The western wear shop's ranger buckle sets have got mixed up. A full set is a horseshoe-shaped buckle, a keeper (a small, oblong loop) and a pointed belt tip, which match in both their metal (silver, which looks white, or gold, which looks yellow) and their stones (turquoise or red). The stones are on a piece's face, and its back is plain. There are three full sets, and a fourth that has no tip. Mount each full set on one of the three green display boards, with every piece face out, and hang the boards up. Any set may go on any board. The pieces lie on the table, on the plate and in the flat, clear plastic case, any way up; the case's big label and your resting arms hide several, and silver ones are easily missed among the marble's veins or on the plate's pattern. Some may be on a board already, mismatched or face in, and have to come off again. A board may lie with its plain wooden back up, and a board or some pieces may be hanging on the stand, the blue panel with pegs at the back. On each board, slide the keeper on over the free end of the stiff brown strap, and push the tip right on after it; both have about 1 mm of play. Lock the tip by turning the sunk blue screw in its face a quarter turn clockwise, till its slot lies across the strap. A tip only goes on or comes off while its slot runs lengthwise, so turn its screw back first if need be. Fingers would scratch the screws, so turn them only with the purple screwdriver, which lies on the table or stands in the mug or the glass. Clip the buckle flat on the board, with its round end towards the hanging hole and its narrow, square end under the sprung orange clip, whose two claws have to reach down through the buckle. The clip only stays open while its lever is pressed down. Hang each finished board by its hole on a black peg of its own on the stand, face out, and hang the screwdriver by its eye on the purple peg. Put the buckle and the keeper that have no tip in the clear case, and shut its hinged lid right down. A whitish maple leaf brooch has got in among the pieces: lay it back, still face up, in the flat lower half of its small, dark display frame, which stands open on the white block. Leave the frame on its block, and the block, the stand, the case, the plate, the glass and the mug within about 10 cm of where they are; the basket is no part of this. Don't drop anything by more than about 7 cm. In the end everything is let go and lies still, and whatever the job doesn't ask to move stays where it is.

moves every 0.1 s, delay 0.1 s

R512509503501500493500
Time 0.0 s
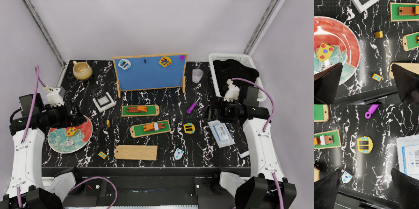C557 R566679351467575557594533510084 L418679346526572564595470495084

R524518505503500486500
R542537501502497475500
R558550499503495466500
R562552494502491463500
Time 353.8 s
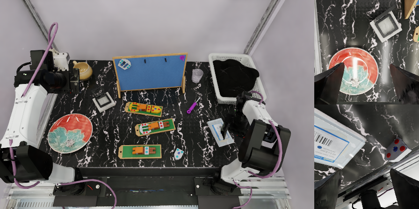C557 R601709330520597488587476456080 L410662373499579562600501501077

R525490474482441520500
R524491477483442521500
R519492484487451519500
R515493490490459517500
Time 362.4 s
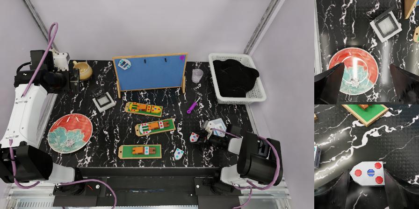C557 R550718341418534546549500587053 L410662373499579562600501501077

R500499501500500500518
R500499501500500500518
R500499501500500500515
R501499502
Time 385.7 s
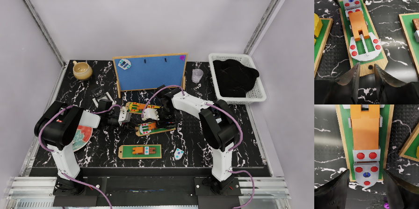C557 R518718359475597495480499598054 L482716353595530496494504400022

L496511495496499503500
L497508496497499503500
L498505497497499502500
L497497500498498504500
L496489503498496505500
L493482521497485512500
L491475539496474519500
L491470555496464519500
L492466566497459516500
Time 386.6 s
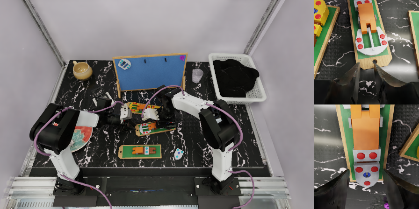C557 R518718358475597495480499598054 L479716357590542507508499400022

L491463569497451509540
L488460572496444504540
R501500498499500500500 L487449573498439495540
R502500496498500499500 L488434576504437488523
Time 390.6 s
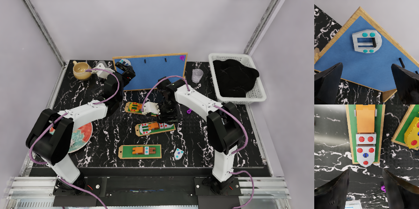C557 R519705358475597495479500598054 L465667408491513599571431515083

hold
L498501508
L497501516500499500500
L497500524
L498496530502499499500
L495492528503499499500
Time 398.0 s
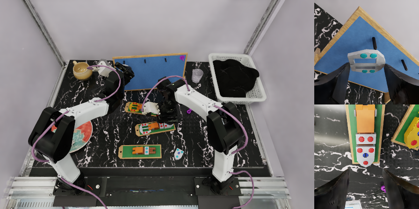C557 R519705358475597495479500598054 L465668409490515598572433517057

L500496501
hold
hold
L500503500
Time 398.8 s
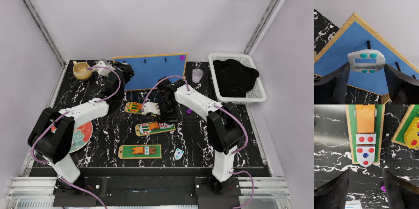C557 R519705358475597495479500598054 L465665410490512599571431516057

L501503500
L500503500
L501503500
L500503500
L500503500
L500503500
L500502500
L500502500
R509493503503509501500 L501513497494503507490
R519485505506517502500 L501524493488505514490
R533476503508529504500 L500537485481510527490
R544467499510538505500 L499546479475515538490
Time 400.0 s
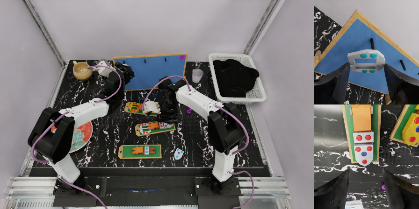C557 R521704359474597498486498599054 L465668409490516598575437518057

R542467494508539506500 L497546472473520545490
R536473491506537506500 L495542467473523548490
R522487492502526505500 L492533464474526548490
R512498494500517502500 L490526463475529547490
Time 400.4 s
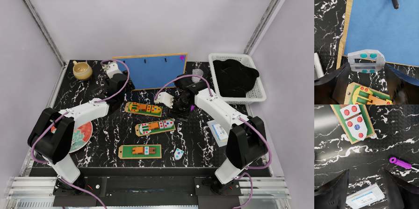C557 R533694359470594516520489597054 L464684401495538592596477515057

R505502497500509501500 L487521463476531546490
R503503498500505500500 L486517463476533544490
R503503497500504500500 L486513465476536542490
R503502497 L486511467476537540490
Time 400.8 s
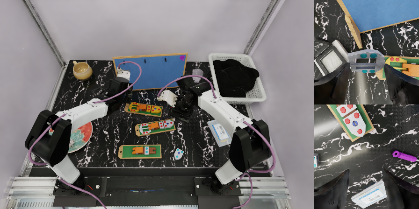C557 R534694358471594518529490595054 L459694390497560580597522487057

R503501498 L485509468476540538490
R502498499 L484509469475541536490
R501496501 L484510471474543534490
R500497501 L484511473473544532490
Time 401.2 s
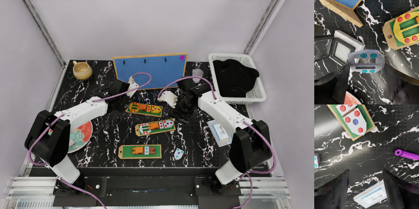C557 R535694357471594519531490595054 L454699381499576564571546447057

L486514475472546529490
L485519475470547527490
L485522476469547523490
L485521478469546520490
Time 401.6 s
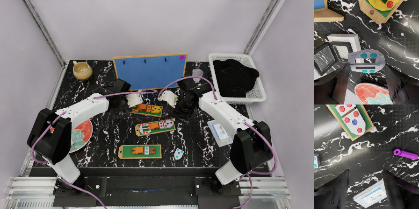C557 R535694358471594520531490594054 L452702375499589545528544414057

L487518480470544515490
L490516480471543512490
L493515481474539508490
L494514481476536506490
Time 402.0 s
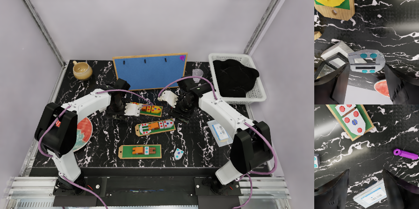C557 R535694358471594520531490594054 L449708372498597523483522404057

L496516485479530503490
L497517488482526502490
L497520491487517501490
L498521494491510500490
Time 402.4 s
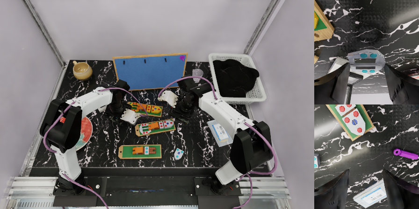C557 R535694358471594520531490594054 L449713371498600510455508411057

L497520493493505499490
L496522491493501500490
L494521488492500500490
L494517488492499500490
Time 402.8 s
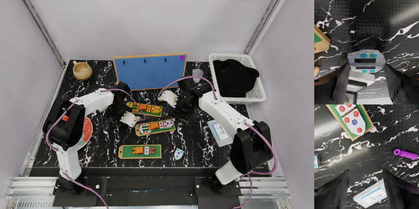C557 R535694358471594520531490594054 L449717371498600507448505415057

L494512488493498500490
L494509489493498500490
L494508489493498500490
L494507489493498500490
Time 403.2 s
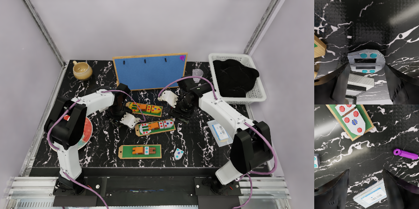C557 R535694358471594520531490594054 L449719370498600507448505415057

L494507489493498500490
L494507489493498500490
L495507490494498500490
L496505491495499500490
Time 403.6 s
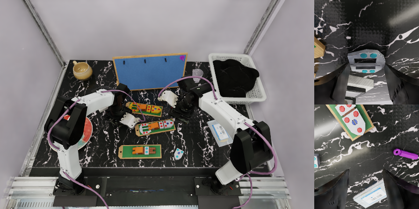C557 R535694358471594520531490594054 L449720370499600505448504414057

L497502492496499501490
L498501493497499501490
L498501493497499501490
L498501494497500501490
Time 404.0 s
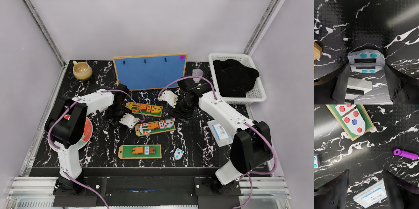C557 R535694358471594520531490594054 L448721369499600503449502414057

L499500497
L499500497
L499500498
L499500498
L499500498
L499500498
L499500498
hold
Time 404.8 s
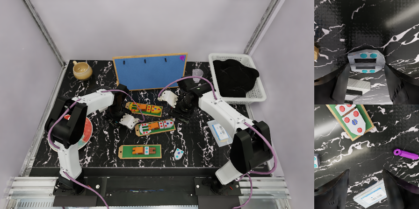C557 R535694358471594519531490594054 L448721369498600502449501414057

hold
L500501500500500500517
L500501501500500500517
L501500502501500499515
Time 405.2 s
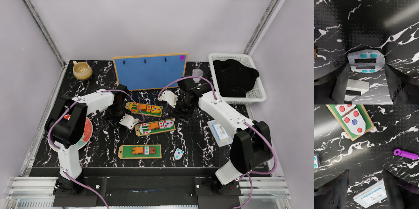C557 R535694358471594519531490594054 L447721367497600500449498414065

L503498507503500498500
L503498507504500498500
L503498507504500498500
L503498507504500498500
L503499507503500498500
L503498507503500498500
L503499507503500498500
L503499507503499498500
L503499506503499499500
L502499505
L502499505
L502498505
L501491502501500499500
L500483499500500500500
L502469504503497497500
L505456510507494495500
L507452519515482488500
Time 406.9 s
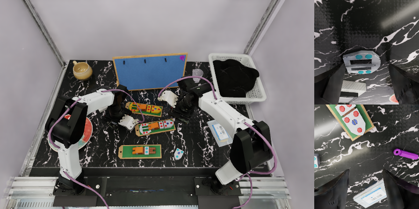C557 R535694358471594520531490594054 L447720366497600498449497414073

L507454524522472481500
L505465522523462475510
L503476519523456471510
L504483518521454468508
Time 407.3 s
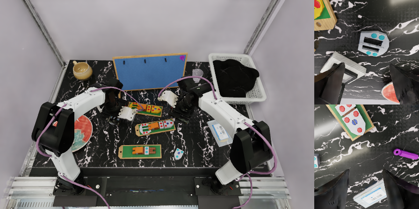C557 R535694358471594520531490594054 L447709370511598515473517405079

L507483519521453465500
L509480521521454461500
L510477523522456458500
L510475521522458454500
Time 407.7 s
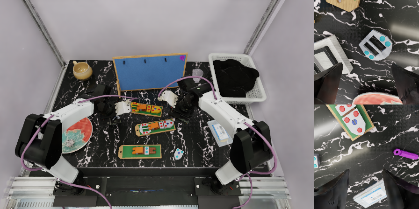C557 R535694358471594520531490594054 L445710369525590536523531408083

L511473519522460452500
L510472512520463451500
L510469507518466450500
L507474502513472458500
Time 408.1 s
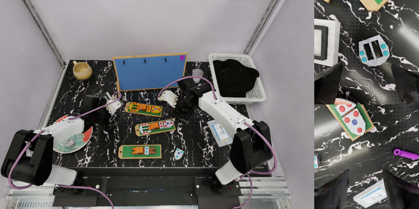C557 R535694358471594520531490594054 L444712366537572559568522430083

L506479500508477466500
L507479506507486478500
L506479510507492486500
L505479514508495492500
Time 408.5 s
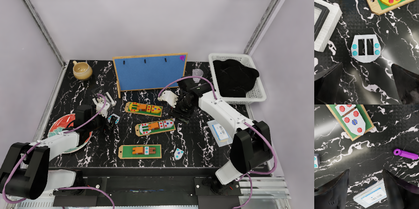C557 R535694358471594520531490594054 L444712361541561568585501448083

L504480513509497495500
L503482512508498496500
L502483511508499497500
L502485510507499498500
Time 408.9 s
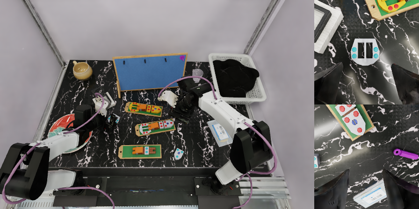C557 R535694358471594520531490594054 L445710363541557571587499450083

L501490507505499499500
L500494504503499500500
L500498502
hold
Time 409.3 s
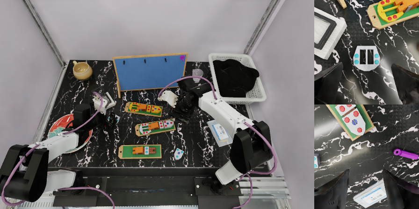C557 R535694358471594520531490594054 L446707365542553574587500451083

hold
hold
hold
hold
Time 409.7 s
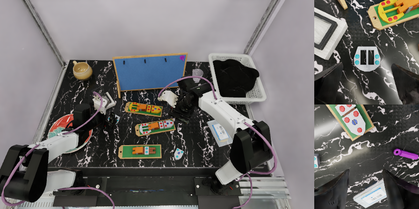C557 R535694358471594520531490594054 L445707365542552574587500451083

hold
hold
hold
hold
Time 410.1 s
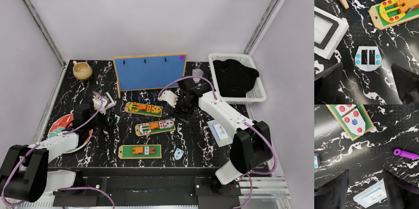C557 R535694358471594520531490594054 L445707365541553575588500452083

L503502503501501500500
L505503507503502499500
L507509510504502499500
L509517510503503499500
L509520508502503500500
L509520507502502500500
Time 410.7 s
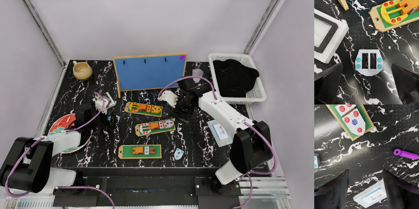C557 R535694358471594520531490594054 L446710367541552575587501451083

L508516507502502500500
L507516506
L504515503500501500500
L503514500
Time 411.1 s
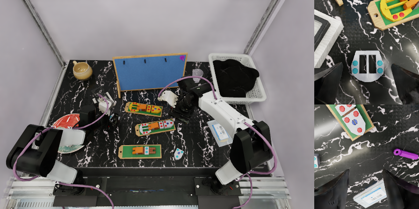C557 R535694358471594520531490594054 L448716369542553574587501450083

L503508500
L503505499
L502503499
L502503499
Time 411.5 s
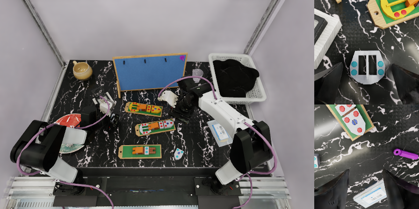C557 R535694358471594520531490594054 L448718369542552574587501450083

L501504498
L501505498
L501505498
L501503498
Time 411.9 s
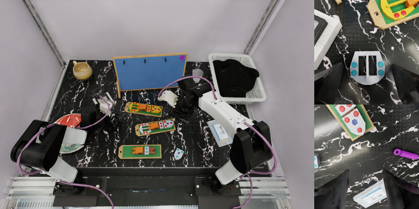C557 R535694358471594520531490594054 L448718369542552574587501450083

hold
hold
hold
L501501499499500500467
